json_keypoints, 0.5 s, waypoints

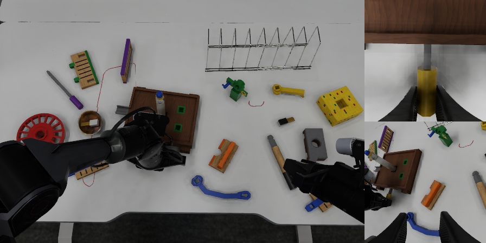R 197 -224 214, 62 48 -62, 10 -83 -55, 32. L 260 73 20, 11 0 -99, -14 -99 -1, 16. Camera -7 -10 853, 42 1 -91, 2 -100 -1
{"right": {"points": [122.4, -281.2, 288.9, 194.0, -201.8, 228.5, 199.1, -245.5, 199.9]}, "left": {"points": [247.6, 73.4, 139.8, 257.8, 54.7, 20.3, 262.7, 90.9, 20.6]}}

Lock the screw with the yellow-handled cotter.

{"right": {"points": [122.3, -281.4, 288.9, 193.9, -201.6, 228.7, 199.1, -246.2, 199.5]}, "left": {"points": [263.6, 72.0, 137.8, 275.4, 61.7, 18.4, 278.0, 81.5, 18.6]}}
